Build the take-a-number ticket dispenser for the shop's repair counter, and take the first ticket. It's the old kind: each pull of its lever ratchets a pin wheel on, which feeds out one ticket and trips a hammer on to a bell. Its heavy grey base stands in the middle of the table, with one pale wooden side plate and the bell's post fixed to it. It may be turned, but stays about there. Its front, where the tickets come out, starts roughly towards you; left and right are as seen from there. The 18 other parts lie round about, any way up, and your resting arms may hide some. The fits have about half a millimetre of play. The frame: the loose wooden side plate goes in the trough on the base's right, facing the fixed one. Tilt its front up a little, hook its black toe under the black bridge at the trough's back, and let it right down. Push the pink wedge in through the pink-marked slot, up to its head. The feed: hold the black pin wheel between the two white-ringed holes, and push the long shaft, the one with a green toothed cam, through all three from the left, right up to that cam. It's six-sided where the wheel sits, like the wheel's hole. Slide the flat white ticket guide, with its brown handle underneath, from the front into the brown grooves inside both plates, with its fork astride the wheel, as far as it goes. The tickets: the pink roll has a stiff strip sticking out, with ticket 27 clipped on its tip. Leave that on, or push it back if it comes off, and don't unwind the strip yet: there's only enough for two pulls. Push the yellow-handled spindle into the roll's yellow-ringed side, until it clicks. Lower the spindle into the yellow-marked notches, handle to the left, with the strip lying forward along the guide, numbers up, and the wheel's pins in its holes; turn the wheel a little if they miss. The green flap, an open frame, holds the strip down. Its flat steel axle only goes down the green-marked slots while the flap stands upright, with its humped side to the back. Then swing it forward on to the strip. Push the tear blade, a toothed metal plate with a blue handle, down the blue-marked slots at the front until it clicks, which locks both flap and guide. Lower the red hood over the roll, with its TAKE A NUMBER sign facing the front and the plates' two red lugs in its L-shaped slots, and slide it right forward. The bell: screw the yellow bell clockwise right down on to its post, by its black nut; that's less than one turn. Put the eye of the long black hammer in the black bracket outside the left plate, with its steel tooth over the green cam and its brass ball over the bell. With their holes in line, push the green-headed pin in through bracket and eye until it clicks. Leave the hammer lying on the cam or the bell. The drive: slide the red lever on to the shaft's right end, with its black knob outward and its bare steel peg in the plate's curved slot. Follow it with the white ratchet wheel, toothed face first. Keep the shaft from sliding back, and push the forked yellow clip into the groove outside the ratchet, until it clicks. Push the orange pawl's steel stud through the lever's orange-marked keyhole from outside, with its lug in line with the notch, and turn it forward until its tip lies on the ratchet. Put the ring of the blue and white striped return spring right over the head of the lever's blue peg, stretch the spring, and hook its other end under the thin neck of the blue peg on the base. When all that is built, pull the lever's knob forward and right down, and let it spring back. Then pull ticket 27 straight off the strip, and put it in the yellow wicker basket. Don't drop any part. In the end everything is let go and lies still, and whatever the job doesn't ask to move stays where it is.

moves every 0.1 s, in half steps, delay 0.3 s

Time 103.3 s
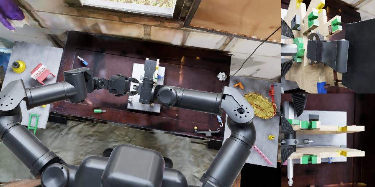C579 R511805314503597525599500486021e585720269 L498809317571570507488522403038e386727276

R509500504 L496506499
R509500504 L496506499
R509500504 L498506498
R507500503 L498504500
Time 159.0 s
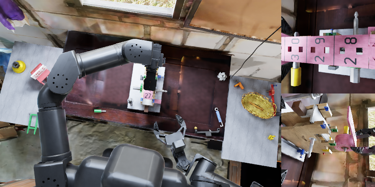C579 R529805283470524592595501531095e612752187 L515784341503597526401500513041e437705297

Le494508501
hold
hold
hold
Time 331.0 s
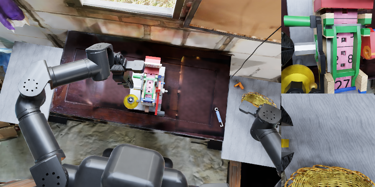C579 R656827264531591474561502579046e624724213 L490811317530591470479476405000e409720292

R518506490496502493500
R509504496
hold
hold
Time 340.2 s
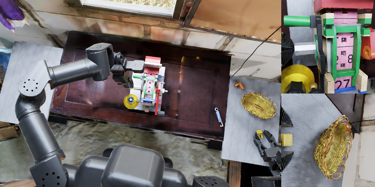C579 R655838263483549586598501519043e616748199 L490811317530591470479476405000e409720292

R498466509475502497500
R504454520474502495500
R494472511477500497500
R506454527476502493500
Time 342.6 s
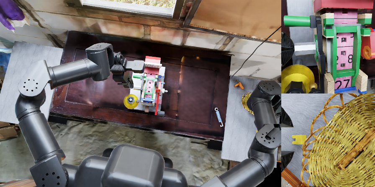C579 R654828269509587451598500519043e609736243 L490811317530591470479476405000e409720292

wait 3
R502512491
R505524483
R504532479498500500500
R504534479
R500534482
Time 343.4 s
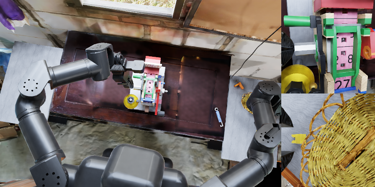C579 R655830268510587451598500519043e608737243 L490811317530591470479476405000e409720292

R500530482
R502524487
R502520489
R501514494
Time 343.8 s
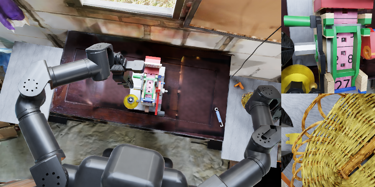C579 R656836263510586450598500519043e607741242 L490811317530591470479476405000e409720292

R499508496
R498504502
hold
hold
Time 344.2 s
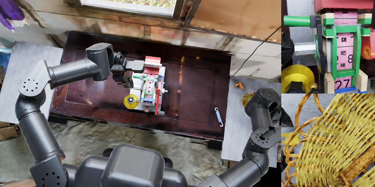C579 R656840261510586450598500519043e607743242 L490811317530591470479476405000e409720292

hold
R498500500500500500460
R498500500500500500460
R498500500500500500467
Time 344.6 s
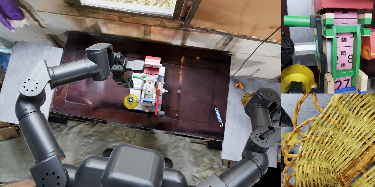C579 R656840261510586450598500519043e606743242 L490811317530591470479476405000e409720292

R500500500500500500480
R500500500500500500480
R500500500500500500480
hold
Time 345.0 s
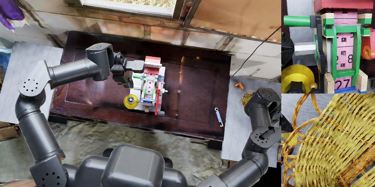C579 R656840261510586450598500519022e607743242 L490811317530591470479476405000e409720292

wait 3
R500488500
R500478500
R504456501
R502442502
R478442511513488502490
R451452518525476503490
R416466529538464508490
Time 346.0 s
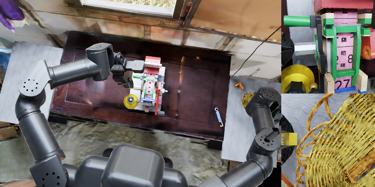C579 R656834261510586450598500519022e611739238 L490811317530591470479476405000e409720292

R397478537545456509490
R390482533545454509490
R392480532545454509490
R396480530545454509490
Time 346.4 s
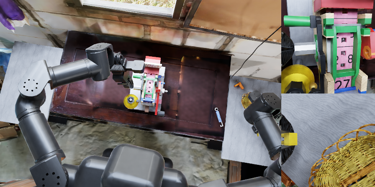C579 R646826265515594470593496536022e621728222 L490811317530591470479476405000e409720292

R397480527545454509490
R397482523545454509490
R396484519542456508490
R395486515540456508490
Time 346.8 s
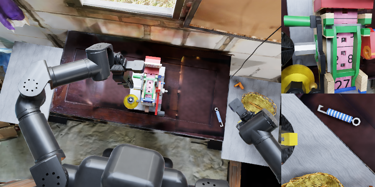C579 R625823272513599508577485562022e625720203 L490811317530591470479476405000e409720292

R395486517543456510490
R399488515543456510490
R398490513540456508490e500486500
R399490515540458508490e502502512
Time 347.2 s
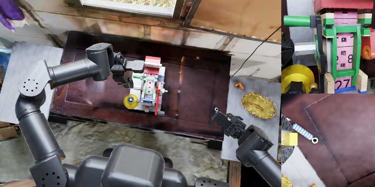C579 R604818280500590543555464575022e624710192 L490811317530591470479476405000e409720292

R401490516540458508490
R402490518542456508490
R402490518542456508490
R404490520540458508490
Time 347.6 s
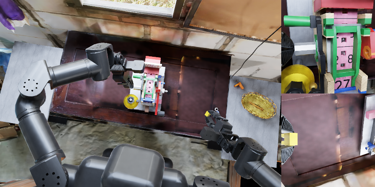C579 R582814285477571566533442574022e624710191 L490811317530591470479476405000e409720292

R405488524542458508490
R405488526542458508490
R405488526542458508490
R416484527540462508490
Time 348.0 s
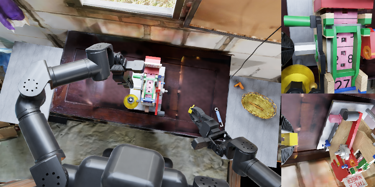C579 R561811289451546573515421560022e624721196 L490811317530591470479476405000e409720292

R426484527538466506490
R444488528527476505490
R457490527519484502490e479548525
R468494531512492500490e481538516
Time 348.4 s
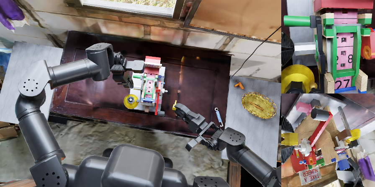C579 R540808294425519564505406534022e621737205 L490811317530591470479476405000e409720292

R474498534
R483500526
R490496520
R496498511
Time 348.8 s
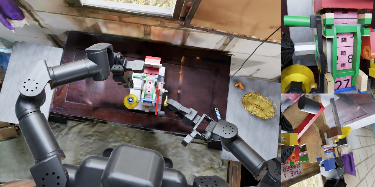C579 R532807298420513559503404526022e618745210 L490811317530591470479476405000e409720292

R499498506
R501498504
R503498504
R503498504
